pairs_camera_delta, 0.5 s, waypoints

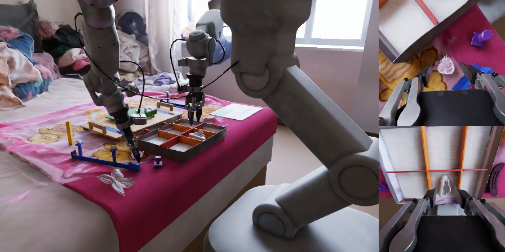R 22 -19 1198, -1 94 33, 57 -27 77, 46. L -187 107 1063, 24 88 41, 36 31 -88, 66. Camera 466, 0 -94 -33

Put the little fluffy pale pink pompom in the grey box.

R: position x=+0 y=+0 z=+0 rotation rx=+0.0 ry=+0.1 rz=+0.1 grip=+1 | L: position x=+0 y=+0 z=+2 rotation rx=-0.1 ry=+0.1 rz=+0.2 grip=-66
